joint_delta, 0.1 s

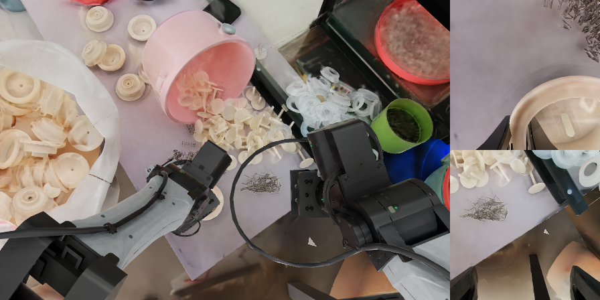R joints 14 67 48 -54 6 17, 234 -190 209, 30 -4 -95, -8 -100 2, 69. L joints -40 114 56 -33 -1 -71, 234 38 43, 0 3 -100, 51 -86 -2, 13. Camera 154 -26 775, 27 -2 -96, -10 -99 0

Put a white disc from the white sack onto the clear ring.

R500500500500500500501 L500502494504500500487
